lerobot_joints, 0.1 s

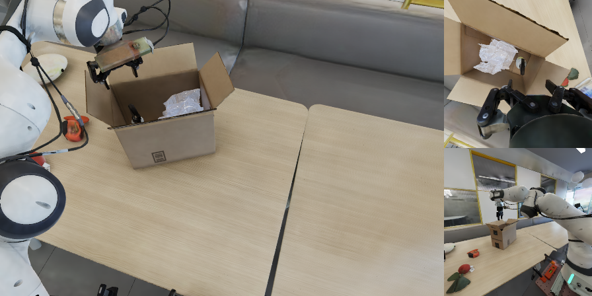R joints 39 55 -64 -53 50 88 -47, 745 135 383, 4 3 -100, -65 76 -1, 88. Camera 96 -232 1028, 56 5 -83, 10 -100 0
{"j1.pos": 39.5, "j2.pos": 54.6, "j3.pos": -64.4, "j4.pos": -52.7, "j5.pos": 49.5, "j6.pos": 88.4, "j7.pos": -47.1, "grip.pos": 100}

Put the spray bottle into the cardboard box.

{"j1.pos": 39.3, "j2.pos": 55.0, "j3.pos": -64.9, "j4.pos": -52.4, "j5.pos": 49.0, "j6.pos": 88.1, "j7.pos": -45.5, "grip.pos": 100}
